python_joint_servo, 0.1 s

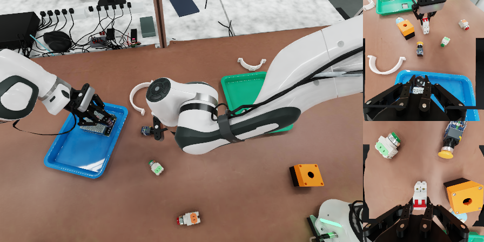R joints 24 43 34 -98 -34 118 -16, 367 -47 57, -2 -23 -97, 100 2 -2, 38. L joints 46 36 -63 -131 7 146 87, 479 276 112, -16 -45 -88, -96 30 2, 31. Camera 144 10 723, 42 -5 -91, -14 -99 -1
right.servo_j([0.425, 0.745, 0.601, -1.711, -0.585, 2.062, -0.285])
right.gripper.move(0.038)
left.servo_j([0.796, 0.632, -1.105, -2.282, 0.130, 2.550, 1.524])
left.gripper.move(0.031)

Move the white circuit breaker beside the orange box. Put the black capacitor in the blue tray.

right.servo_j([0.451, 0.735, 0.596, -1.703, -0.590, 2.041, -0.245])
right.gripper.move(0.056)
left.servo_j([1.079, 0.550, -1.246, -2.533, 0.129, 2.623, 1.674])
left.gripper.move(0.000)
